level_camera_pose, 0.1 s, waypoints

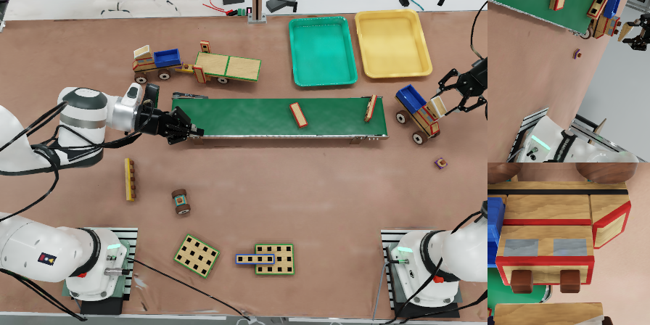R 604 861 468, -60 72 -35, 48 -3 -88, 63. L -157 753 341, 94 32 -12, 34 -85 40, 0. Camera 1024, -4 95 31, 100 4 0
R651715367440572465548497412063 L461688335594532488534415540000

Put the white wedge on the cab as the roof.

R652717368438571465549500413023 L461688335594533488534415539000
